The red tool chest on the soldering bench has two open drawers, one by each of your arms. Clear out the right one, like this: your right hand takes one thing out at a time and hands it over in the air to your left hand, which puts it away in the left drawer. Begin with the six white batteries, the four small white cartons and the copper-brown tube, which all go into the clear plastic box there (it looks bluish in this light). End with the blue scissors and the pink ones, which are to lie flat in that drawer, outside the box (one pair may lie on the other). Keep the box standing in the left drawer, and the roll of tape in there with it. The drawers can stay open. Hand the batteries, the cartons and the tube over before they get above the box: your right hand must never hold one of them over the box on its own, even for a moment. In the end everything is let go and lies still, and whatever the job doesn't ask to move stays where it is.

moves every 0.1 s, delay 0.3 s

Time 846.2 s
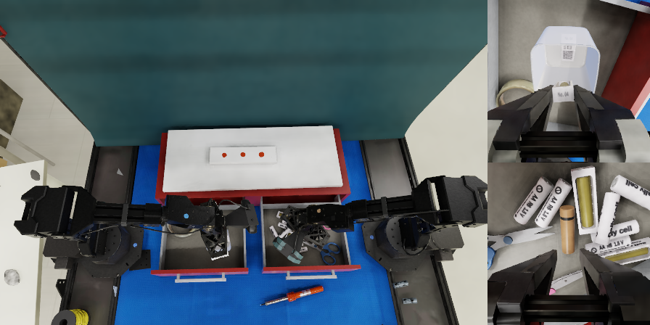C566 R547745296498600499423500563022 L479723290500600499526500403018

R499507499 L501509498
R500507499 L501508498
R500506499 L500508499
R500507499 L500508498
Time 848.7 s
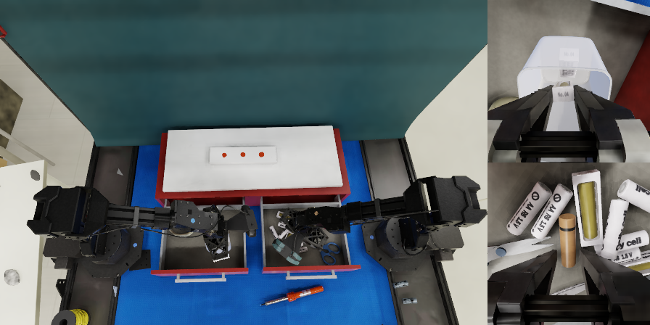C566 R547751296498600499423499563022 L479736290500600500526500403018

R500500500500501500486 L500500499500501500514
R500500500500501500486 L500500499500501500507
R500500500500500500493
hold
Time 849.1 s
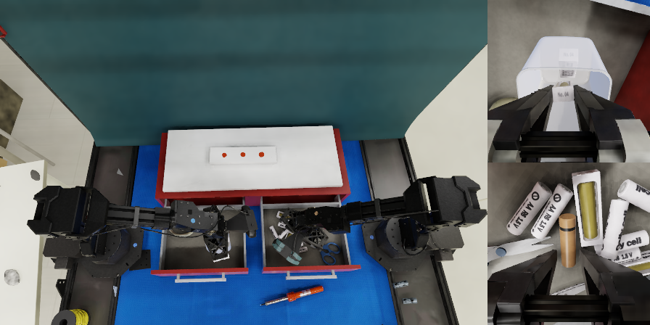C566 R547751296498600499423499564019 L479736290500600499525500403019

hold
hold
R500500500499500500505
hold
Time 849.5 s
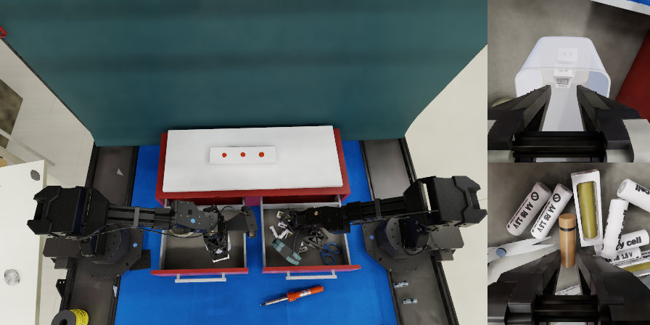C566 R547751296498600499423499564012 L479736290500600499524500403025

hold
R500490500 L500490500
R500480500 L500481500
R492465500500505506500 L505465500500501496500
R483454499501509513500 L511452500500501491500
R478455498501513517500 L518454499500503485500
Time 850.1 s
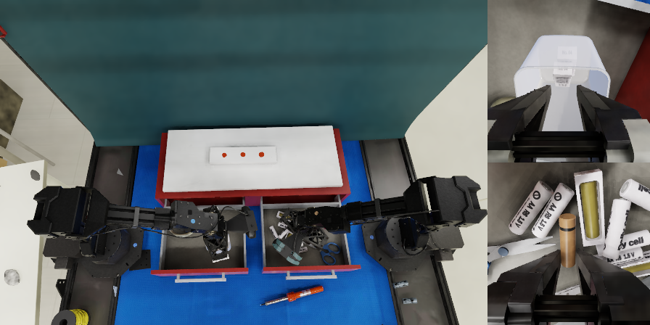C566 R548750296500600498423501564012 L479736289498600499524500403025

R477460497500514519500 L523460500500503481500
R475464496499515520500 L525466499501504478500
R475466496498515520500 L526468499501504477500
R477469495497514520500 L525471498501504477500
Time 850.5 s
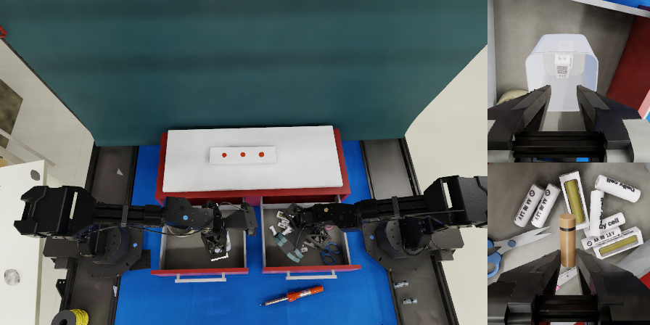C566 R544738295488599499432492573012 L481725289507600500522498402025

R479470496496514520500 L523475499501504479500
R480471496495513520500 L522475499501504479500
R479470496494513519500 L522474500502503478500
R479470495493513519500 L522474499502503478500
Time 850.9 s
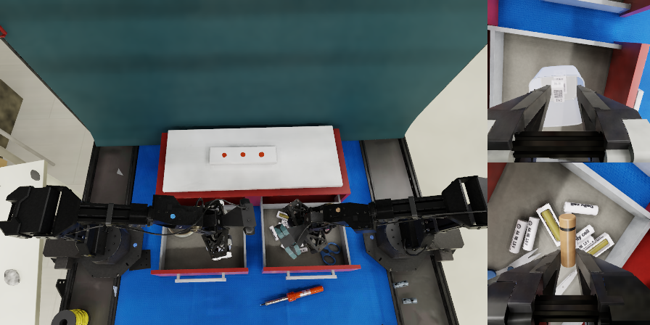C566 R537728294466594500450482585012 L490716289531595501516495401025

R479470495492513519500 L523474498502504478500
R479470494491512520500 L522474500502503479500
R480470495491512520500 L522474499502503479500
R480470495490511520500 L522473499503503478500
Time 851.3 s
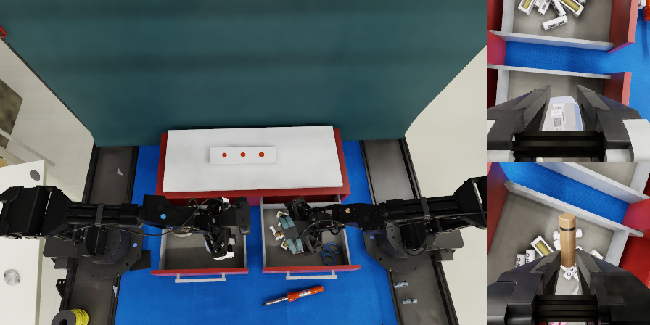C566 R530720292447585500469481593012 L497709289553585502511495401025

R480469495489510520500 L522473500503503478500
R480469496488510520500 L522472500503503478500
R480469496488510519500 L522472500503502478500
R487478496492506513500 L515479500502501485500
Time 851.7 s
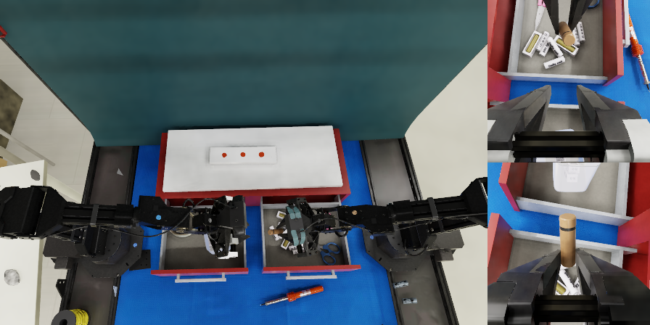C566 R525712291432574500486487598012 L504704289569572502506497400025

R493487497497501507500 L507487500501500492500
R497492499500500504500 L502494499499500497500
R498494499 L501496500
R498494500 L501495501
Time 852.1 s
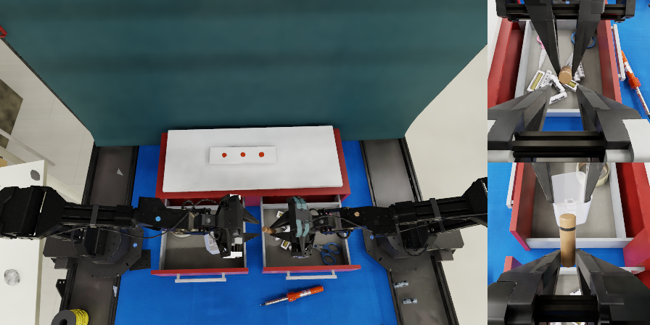C566 R519704289419559499499500600012 L511696290584555503503501400025

R498493499 L501496501
R498495499 L501495502
R499496499 L500496501
R499497500 L500497500
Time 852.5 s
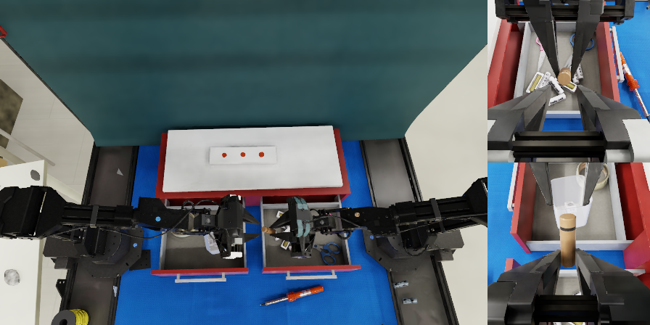C566 R519704289419558499499500600012 L511696289584554502503500400025

R499497500 L500498500
R499498500 L500498500
hold
hold
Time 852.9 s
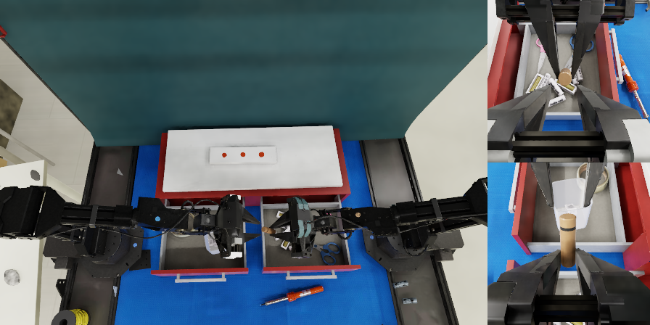C566 R519703289418557499499500600012 L511695289585553502502500400025

hold
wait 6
L503500500
L506503500
L505503500
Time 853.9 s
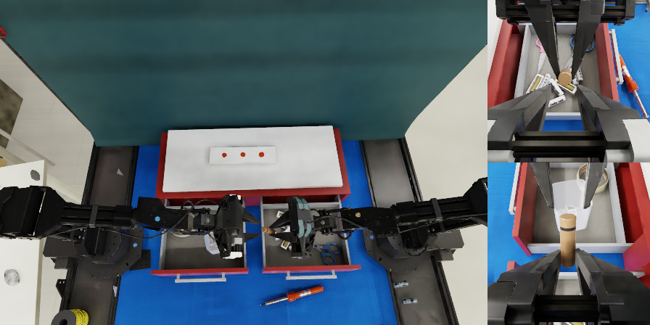C566 R518703289418557499499500600012 L511695289585553502502500400025

L507504500
L509504500
L508504500
L508505500
L510504500
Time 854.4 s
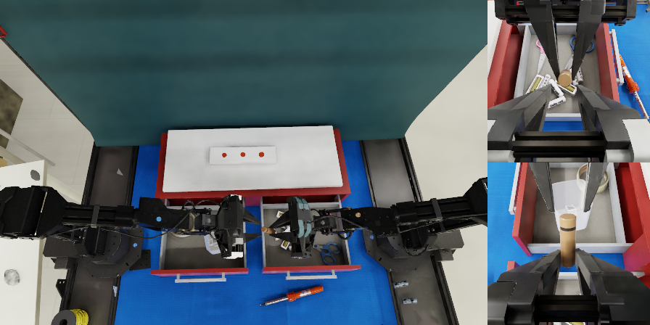C566 R518703289418557499499500600012 L512696289585553502502500400025

L508503500
L509503500
L509504500
L508504500
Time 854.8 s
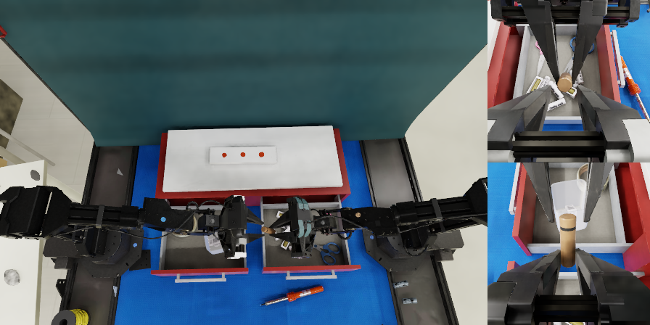C566 R518703289418557499499500600012 L514697289585553502502500400025

L506502500
L504501500
L503500500
L503501500
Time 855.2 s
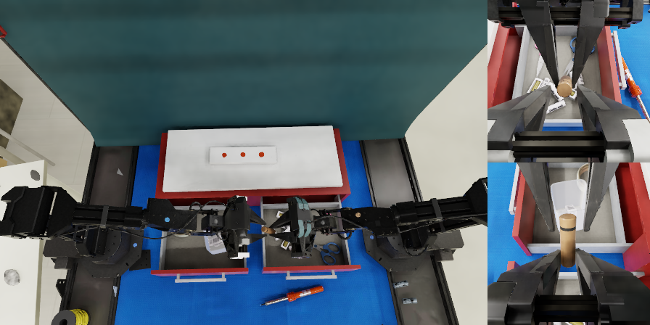C566 R518703289418557499499500600012 L516698289585553502502500400025

L503500500
hold
hold
hold
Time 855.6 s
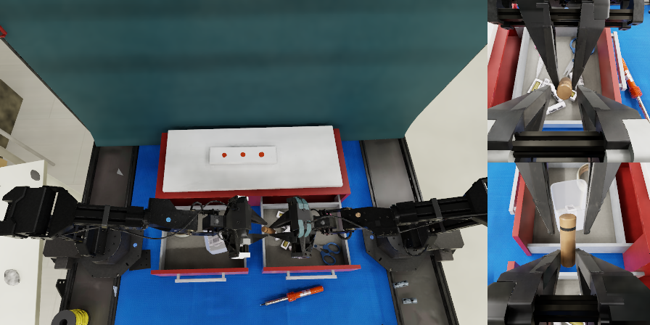C566 R518703289418557499499500600012 L516698289585553502503500400025

hold
L500500500500500500484
L500500500500500500484
L500501500501500500491
L500500501500500500495
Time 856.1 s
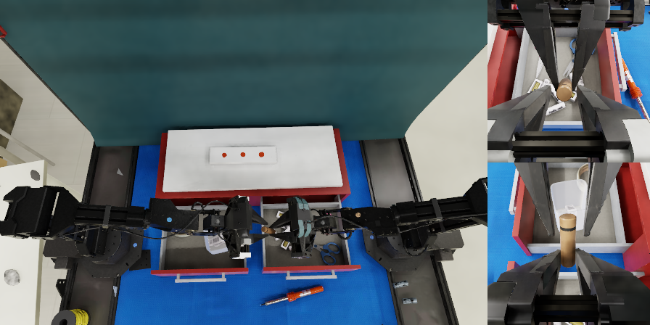C566 R518703289418557499499500600012 L517698289585553502503500400022

L500501500501500500495
L500499500500500500495
L500500500500500500504
hold
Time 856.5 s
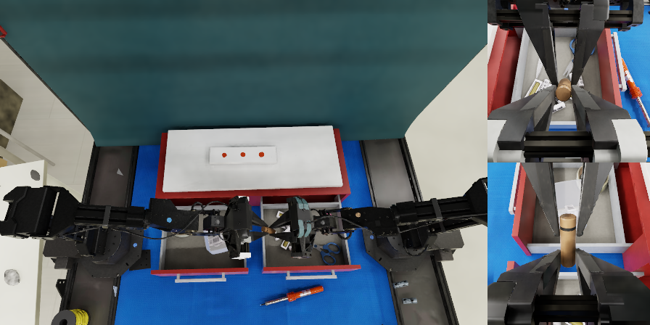C566 R518703289418557499499500600012 L517698289585553502502500400014

hold
hold
hold
hold
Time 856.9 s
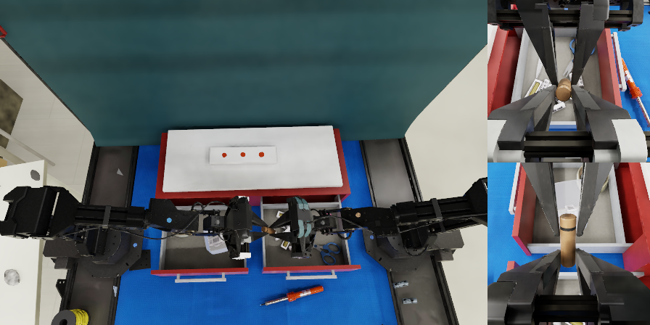C566 R518703289418557499499500600012 L517698289585553502502500400014

hold
R500500501500500500514
R500500500500499500509
R500500500500500500505
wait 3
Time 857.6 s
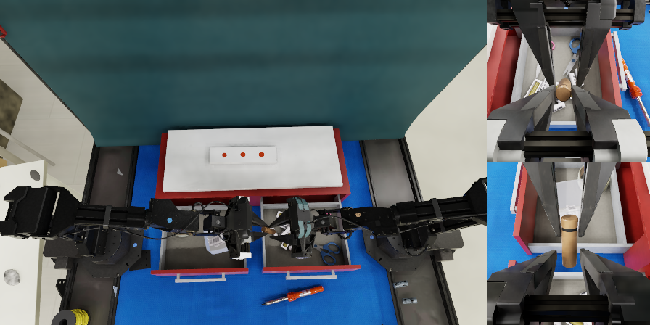C566 R518703289418557499498500600022 L517699289585553502502500400014

hold
R504504501501499499500 L497498500
R508507501502498498500 L494496501
R509511502508494495500 L488496501500500503500
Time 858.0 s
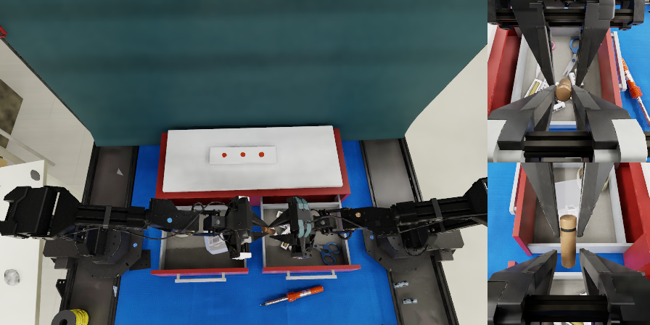C566 R518703289418557499499500600022 L517699289585553502502500400014

R510516504513491491500 L481498501500500508500
R509518506515489489500 L479503501499499512500
R506517506515488489500 L480504502499499513500
R503516506514488489500 L483503502499499512500
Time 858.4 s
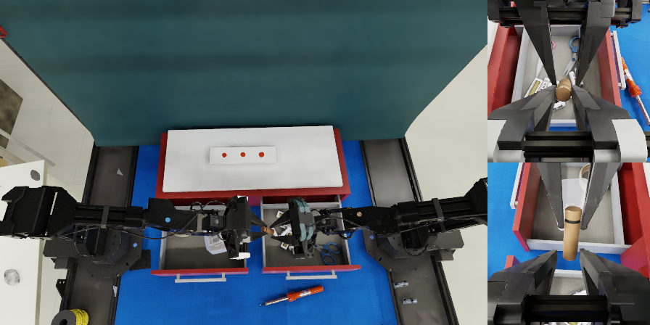C566 R520703289419558498493493599022 L515698289584555502502500400014

R503516506514488489500 L484502502499499512500
R503516506514487489500 L484502502499498512500
R502515506514486489500 L484502502499498512500
R502515506513486488500 L485502502499498512500
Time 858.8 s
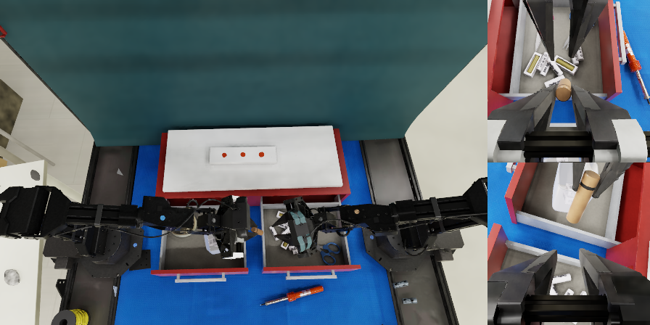C566 R522707290426567498475474593022 L509701289574567502503500400014

R502515506512486488500 L485502502499499512500
R503516506512485489500 L485503501499499513500
R503516506511485489500 L485504502499498513500
R503515506511484489500 L485506502499498514500
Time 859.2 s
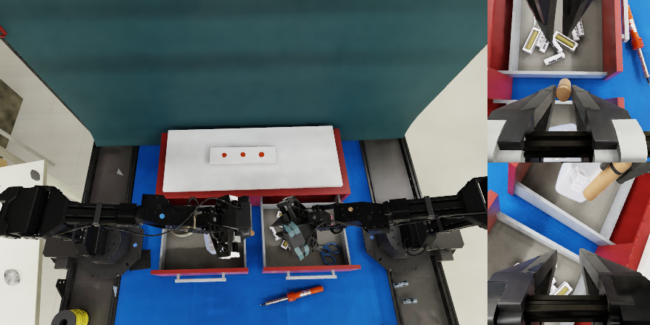C566 R522711291434575498454462580022 L504702289563578501504499400014

R503516505510484488500 L485507502499498514500
R503515505510484489500 L485508502499498513500
R503515505509484489500 L485508502499498513500
R503515505509483489500 L485507501499497514500
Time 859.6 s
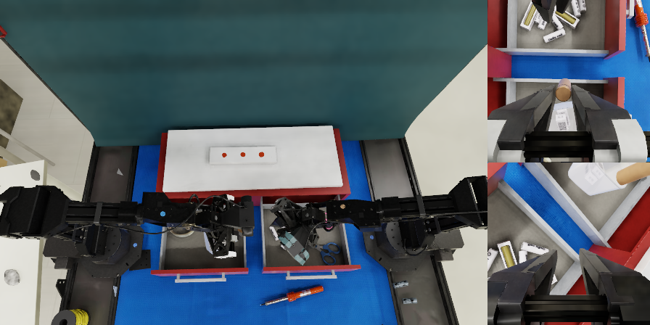C566 R523714293443582498434456561022 L499703289551586501505498400014

R504515506508482489500 L485507501499497514500
R504515506508482489500 L484507502499498514500
R504515506507482489500 L485508502499498514500
R504515505506482489500 L484508502500498514500
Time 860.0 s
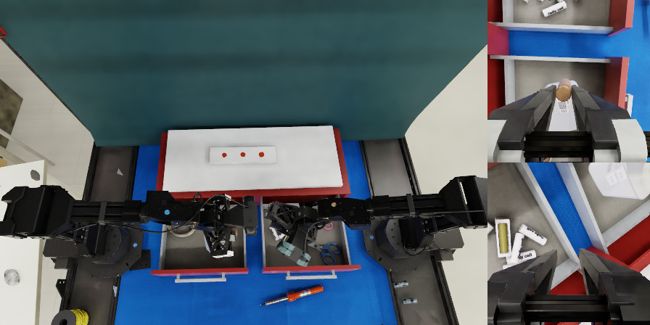C566 R523718294453588497418457538022 L494705289537593500507498400014

R504515505506482489500 L484507502500497514500
R505516505505482489500 L484507501500497514500
R505516505505481489500 L484507501500498514500
R505516506504480489500 L484508501500498514500
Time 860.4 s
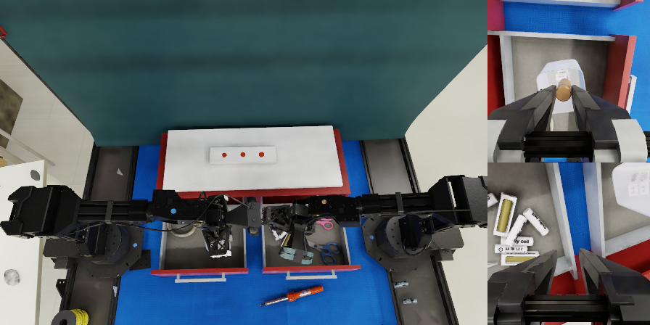C566 R523722295463593496407464511022 L489708290522598500508498400014

R505517505503480489500 L484509502500497514500
R506519505502481489500 L484511502500497514500
R506520505502481489500 L484512503500497514500
R506521504501487491500 L488513501500498510500
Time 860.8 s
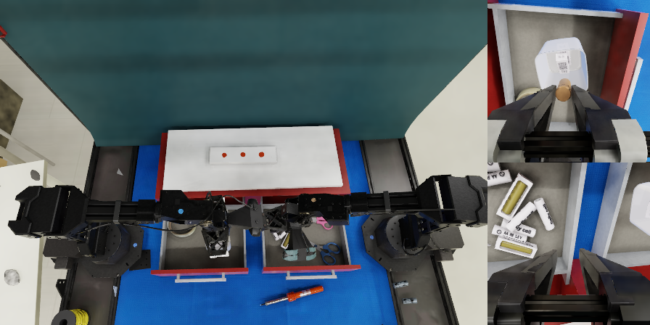C566 R524726296474597495405474484022 L484710289506600499510498401014

R505520502500493494500 L492511501500498506500
R504518502499497496500 L495510501500499503500
R504516502499498497500 L494511501500499503500
R506515501499499496500 L494511501500499503500
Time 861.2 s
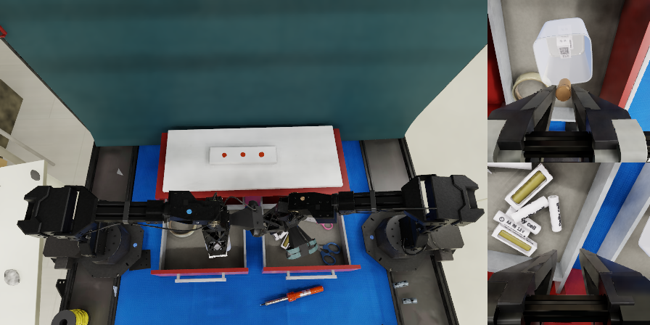C566 R524731297484599494408483463022 L480713290494600498512499401014

R507515501499499496500 L493511501500499503500
R507515500499499496500 L494510501500499503500
R507515501500499496500 L493510501500499503500
R508514500499499496500 L493509501500499503500
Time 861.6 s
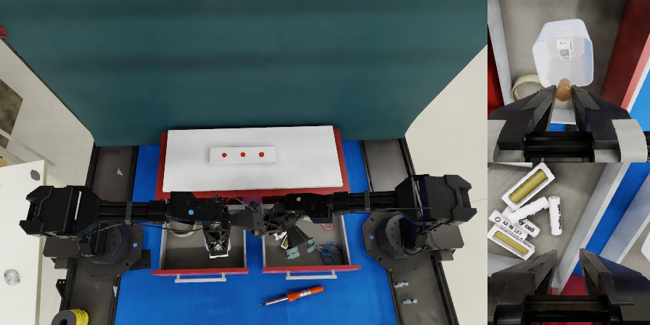C566 R524734298485599493410484460022 L481715290494600498512499401014

R509511500499499497500 L494506500500499503500
R509509500499500497500 L494505500500499503500
R509508500499501496500 L494504500
R509507500499501496500 L494504500
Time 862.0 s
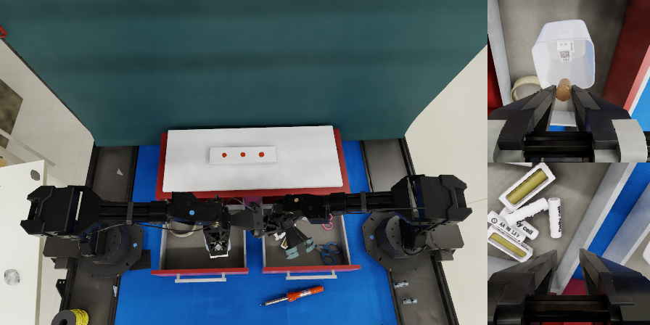C566 R523737298486599493411484458022 L480717290493600498512499401014

R509507501499501496500 L494504500
R508506500 L495503500
R505504500 L496502500
R502502500 L498501500
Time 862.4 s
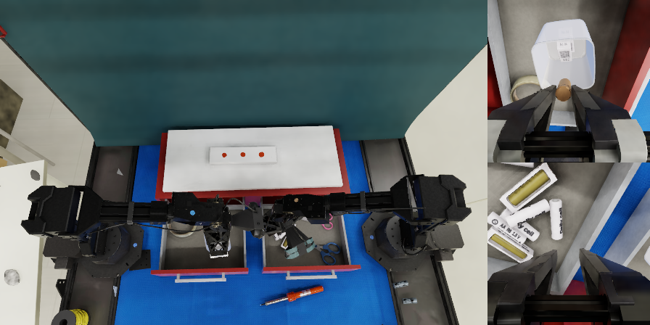C566 R524738298487599493411485458022 L480718290492600498512499401014

hold
hold
hold
hold
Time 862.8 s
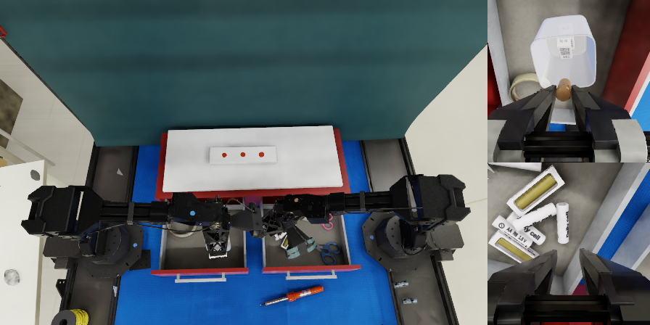C566 R525739298489599493410487458022 L479718290491600498512499401014

R500502500 L498502501500495500500
R501505500 L496504501500491500500
R502507500 L496504501500491500500
R502508500 L498504500500495499500
R501508500500501500500 L500505500
R501508500 L501504500
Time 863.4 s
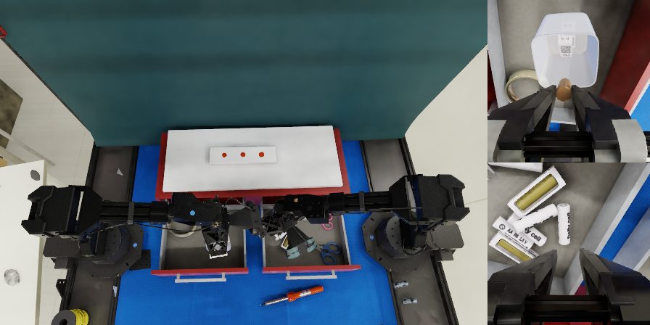C566 R525740298489599493410487459022 L478720290489599498519500402014

R501507500 L501505500
R501508500 L501506500
R501508500 L501506500
R501508500 L501506500
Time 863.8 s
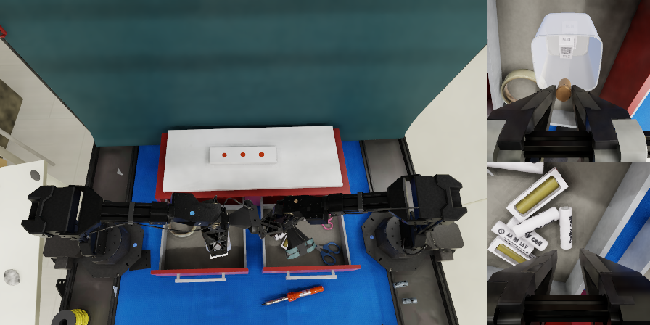C566 R526742298489599493410487459022 L477722290490599497522500403014

R500509500 L501508500
R500508500 L501508500
R501509499 L501508500
R500508499 L500509499
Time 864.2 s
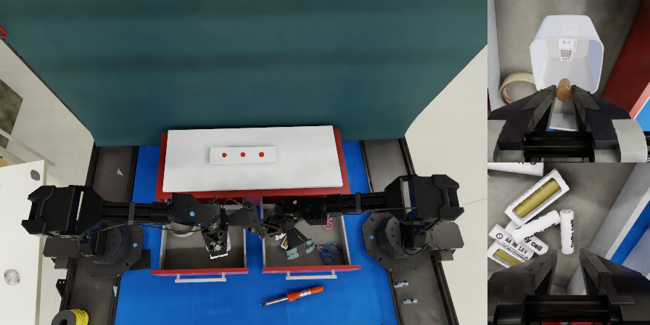C566 R526745298489599493410487459022 L477724290491600497522499403014

R500507499 L501508499
R500508499 L501508500
R500509499 L501509499
R500508499 L500508500
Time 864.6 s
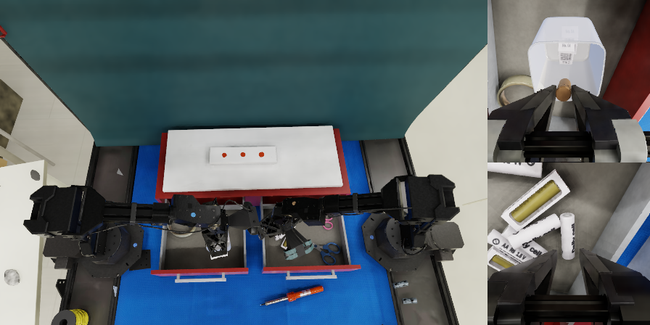C566 R526747298489599493409487460022 L477726290491600497523499403014

R501505499 L500508499
R501503499 L501509500
L501508500
L501508500
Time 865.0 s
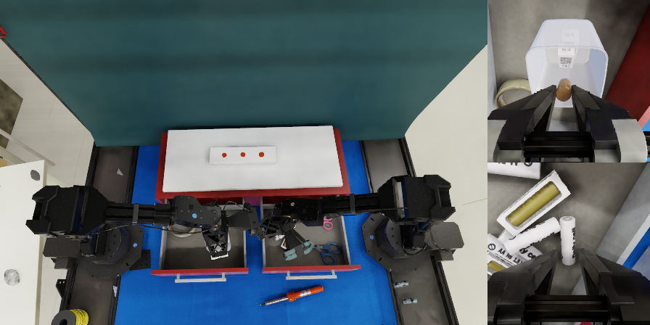C566 R525750298489599493409487460022 L477729290491600497523500403014

R501501499 L500509500
L500508499
L500508500
L501509500
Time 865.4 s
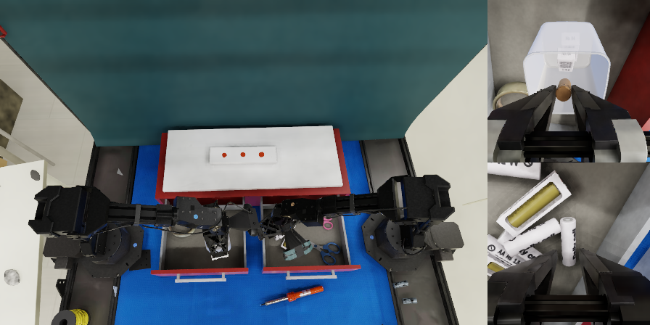C566 R525750298489599493409487460022 L477731290491600497523500403014

L501508500
L501508500
L500509500
L500508500
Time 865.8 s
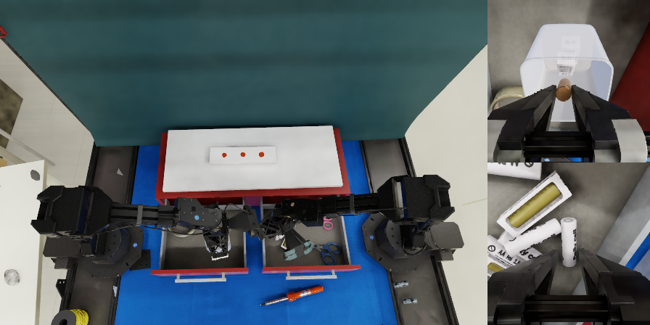C566 R526750298489599493409487460022 L477734290491600497523500403014

L500505499
L500503500
hold
hold
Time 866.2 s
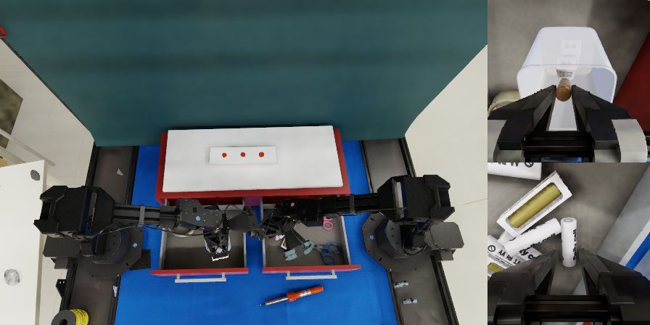C566 R526750298489599493409487460022 L477737290491600497523500403014

hold
R500500500500500500487 L501501499500500500514
R500500499500500500487 L500501500500500500506
R501500499500500500493
hold
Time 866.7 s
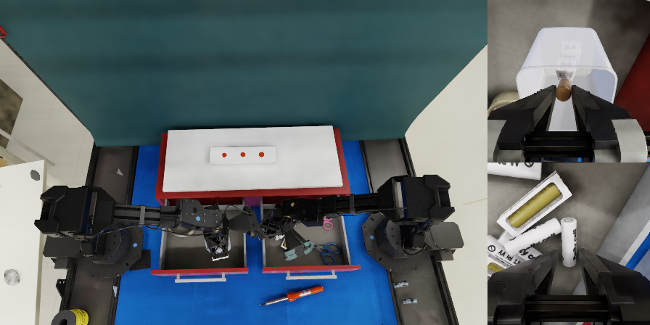C566 R526750298489599493409487460019 L477737290491600497523500403016

hold
hold
R500500500500500500504
hold
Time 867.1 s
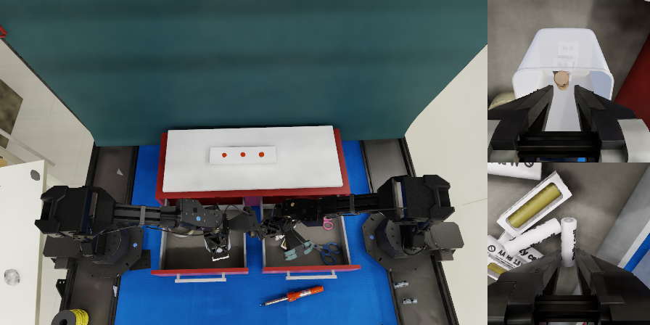C566 R526750298489599493409487460013 L477737290491600497523499403020

hold
R501491499 L500493500
R501480500 L500488500
R498469499500506503500 L501476500
R494460499500513507500 L504464500
R491462498499518510500 L510461500501501493500
R492467496498520510500 L514463500501501489500
R494474496498520510500 L517469499501502486500
